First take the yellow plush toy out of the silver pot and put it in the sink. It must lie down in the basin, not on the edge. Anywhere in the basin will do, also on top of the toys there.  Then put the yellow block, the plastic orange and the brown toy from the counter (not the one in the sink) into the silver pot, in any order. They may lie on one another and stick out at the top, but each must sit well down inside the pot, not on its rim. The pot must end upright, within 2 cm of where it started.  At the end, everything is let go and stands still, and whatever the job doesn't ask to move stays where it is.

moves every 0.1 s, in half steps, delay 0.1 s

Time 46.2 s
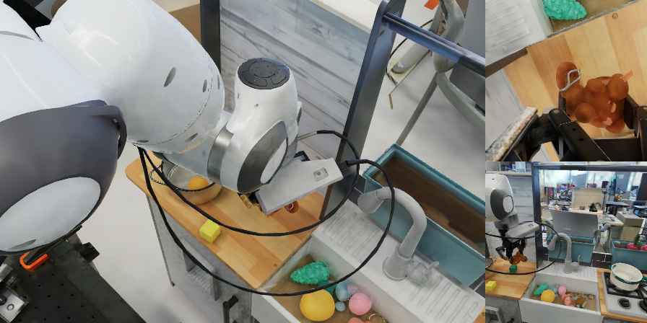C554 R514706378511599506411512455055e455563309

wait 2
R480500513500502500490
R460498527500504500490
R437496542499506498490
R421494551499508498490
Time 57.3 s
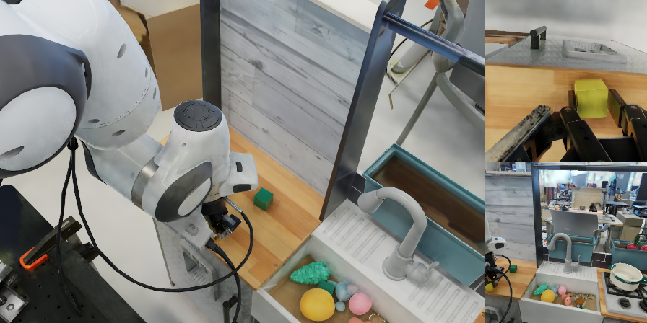C554 R483726373501600501420500560029e444566323

R498502497498500501471
R498502497498500501471
R498502497498500501471
hold
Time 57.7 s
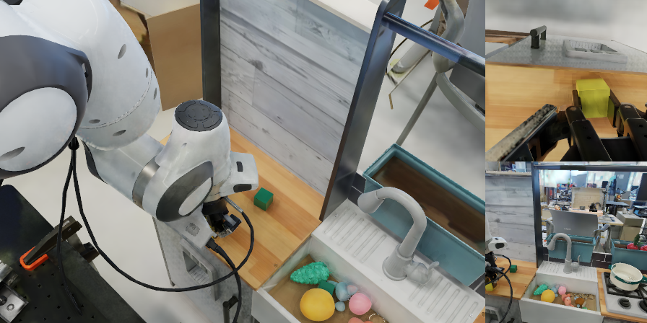C554 R483726373500600500420500560029e444567323

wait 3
R496486493
R494472492
R492446488
R488420486
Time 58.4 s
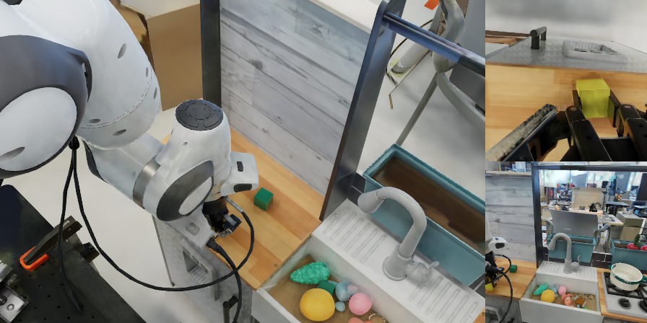C554 R483725373500600500420500560029e444565322

R488394486
R486376486
R484382484
R482396483
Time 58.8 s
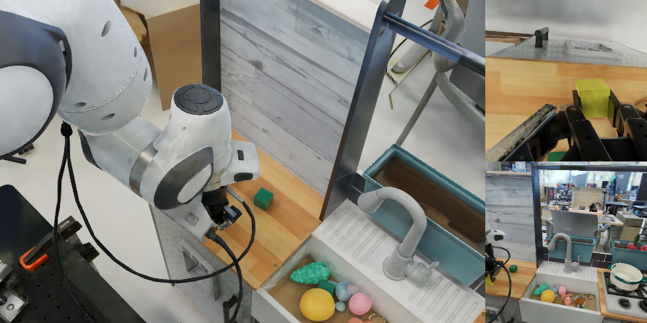C554 R483714372500600499420501560029e442558320

R481426486
R481452489
R483470492
R484478494
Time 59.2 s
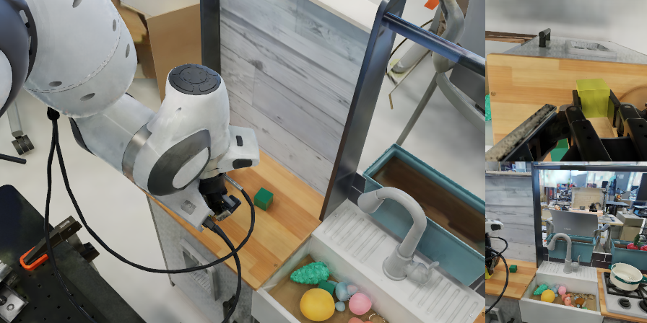C554 R482707371500600499420501560029e439551317

R488480496
R492478498
R496482501
R498488501
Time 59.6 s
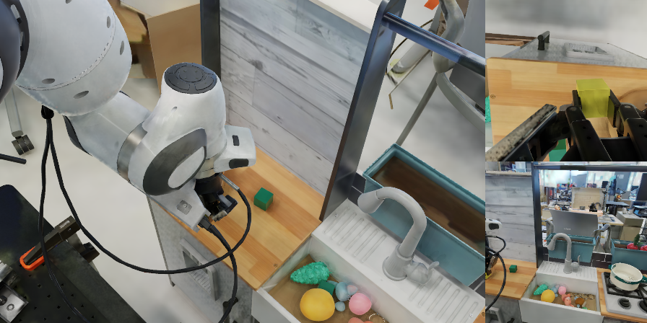C554 R481705371500600499420501560029e439549316

R500496500
hold
R503506501
R504506502
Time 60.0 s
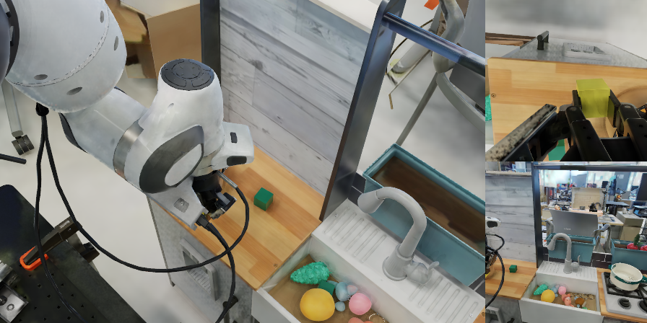C554 R480704370500600499420500560029e438548316

R504504502
R502504503
R502504503
R502504503
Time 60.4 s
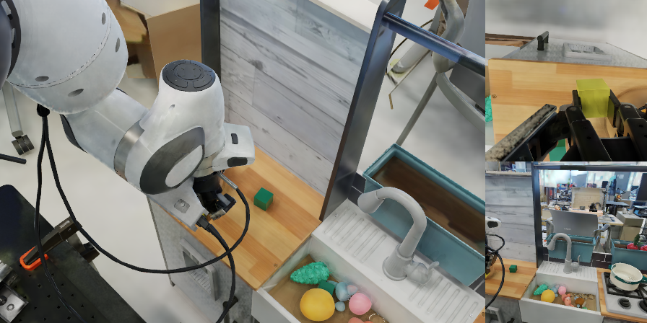C554 R480704370500600500420500560029e439548315

R502504503
R502504503
R502506503
R501506502
R503504501
R503502501
hold
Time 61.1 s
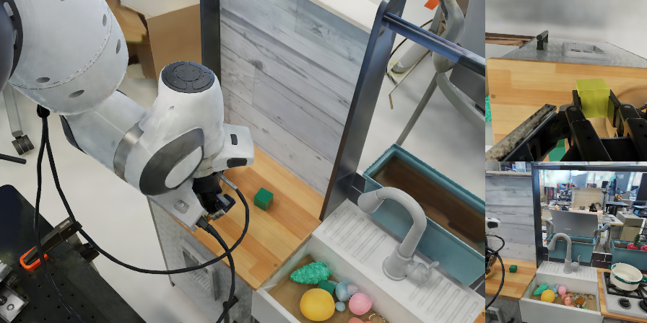C554 R480705370500600500420500560029e439548316

R504500502
R504500502
hold
hold
hold
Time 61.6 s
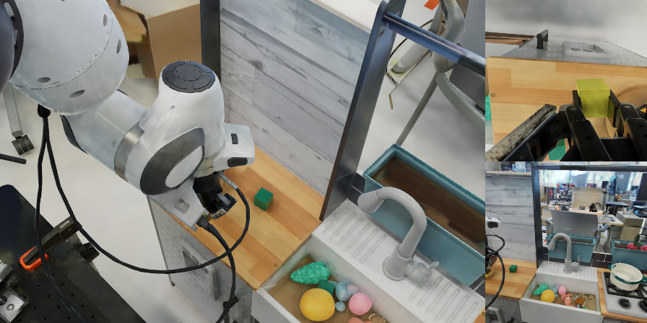C554 R481704371500600500420500560029e439549316

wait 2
R500500507500508500490
R499498517499516498490
R501496533501532497490
R498496547501544497490
R499496556499552496490
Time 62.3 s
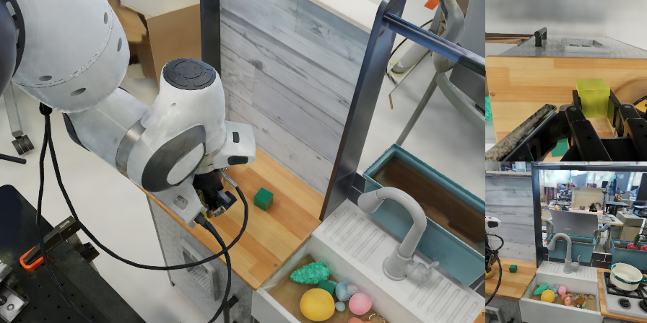C554 R481704374501600501427500568029e438550317

R498498559499554496490
R498498559499556496490
R499498556498558497490
R501498555498558497490
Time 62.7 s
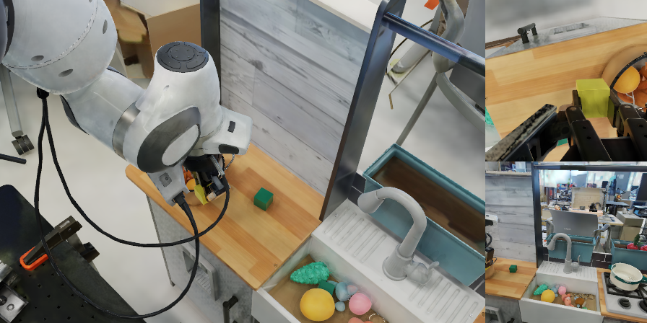C554 R481703384504600503447500585029e433552323

R502496557498558497490
R502496557498558497490
R502496557498558497490
R502498557498558497490
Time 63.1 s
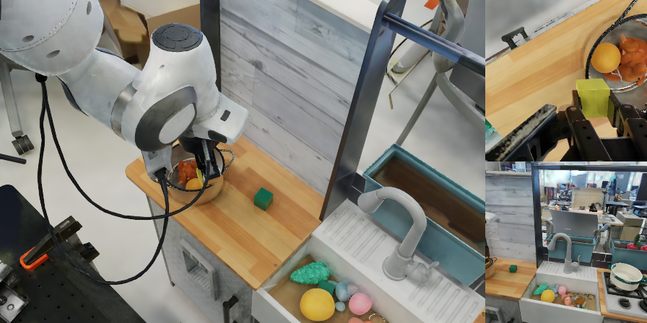C554 R482703392507600502472500596029e428555328

R502500557498558497490
R502510554498556497490
R503520551498552497490
R503542541498542497490
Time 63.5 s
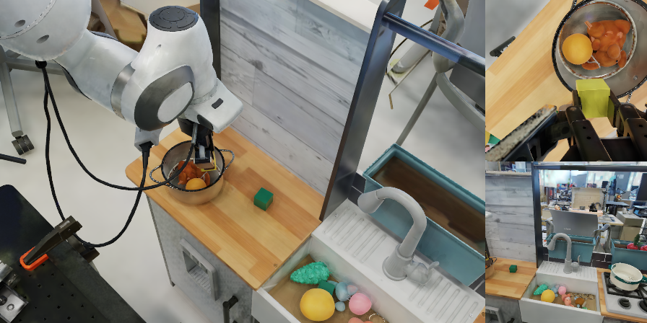C554 R482703400509600501498499600029e424559333

R505556528498530497490
R504558517496522498490
R504552509497516499490
R506542508497512499490
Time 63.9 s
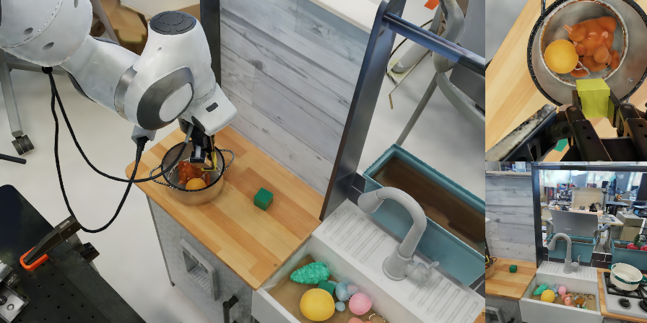C554 R482711403510600499508500600029e423566337

R504532507499508498490
R504524507500506500490
R502520506500506500490
R502518506500506500490
